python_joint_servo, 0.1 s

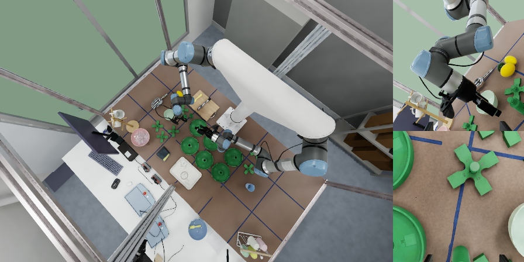R joints 44 -91 119 -83 119 45, 390 -423 136, 0 0 -100, 17 -99 0, 88. L joints -23 -142 -82 -167 -102 42, 364 -208 345, 12 -96 -26, -60 14 -79, 88. Camera 554 -51 1503, -13 -12 -98, -67 74 0
right.servo_j([0.777, -1.587, 2.069, -1.442, 2.071, 0.788])
right.gripper.move(0.088)
left.servo_j([-0.399, -2.472, -1.434, -2.922, -1.780, 0.735])
left.gripper.move(0.088)

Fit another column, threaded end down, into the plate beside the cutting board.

right.servo_j([0.696, -1.729, 2.201, -1.398, 2.021, 0.861])
left.servo_j([-0.257, -2.334, -1.518, -2.997, -1.441, 0.801])
